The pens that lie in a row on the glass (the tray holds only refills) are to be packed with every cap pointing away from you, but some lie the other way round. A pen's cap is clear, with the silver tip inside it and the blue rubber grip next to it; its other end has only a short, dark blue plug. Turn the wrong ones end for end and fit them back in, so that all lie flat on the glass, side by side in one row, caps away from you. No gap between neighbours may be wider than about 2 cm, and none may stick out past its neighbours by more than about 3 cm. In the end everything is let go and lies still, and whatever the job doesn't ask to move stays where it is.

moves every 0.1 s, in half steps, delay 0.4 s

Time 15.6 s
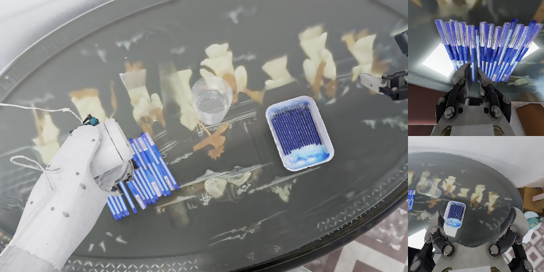C573 R580691345459556572586497551127e594689229 L455754301500600499585500553010e431664229

hold
hold
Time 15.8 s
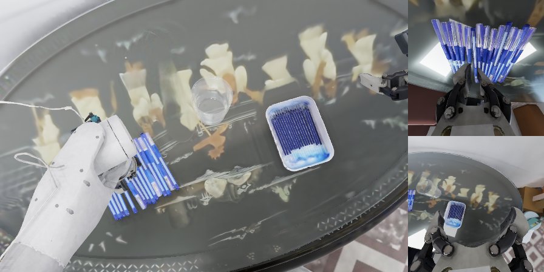C573 R580691345459556572586497551127e594689229 L456753302500600500583500555010e432665230

hold
hold
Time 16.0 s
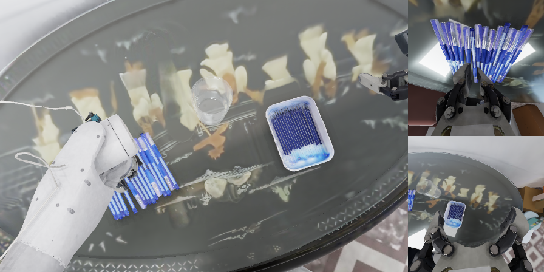C573 R580691345459556572586497551127e594689229 L456753302500600500583500556010e433665230

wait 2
L500504498
L501510496
L503516497
L502518498
L502516500
L500512500
